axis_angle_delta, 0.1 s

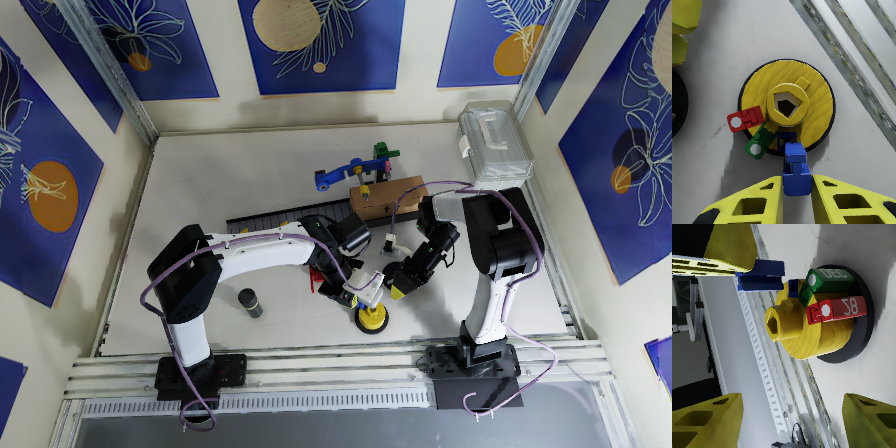R 144 -150 80, -58 62 -53, 43 -32 -84, 50. L 138 -50 81, -23 -36 -90, -85 53 1, 12. Camera -196 -23 941, 53 1 -85, -3 -100 -3

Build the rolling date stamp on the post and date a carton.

right position: 0.0 0.0 0.0; rotation: 0.61 0.70 -0.38 0.1; gripper: 5.0
left position: 0.2 0.1 0.0; rotation: 0.32 -0.95 0.03 0.7; gripper: 0.0
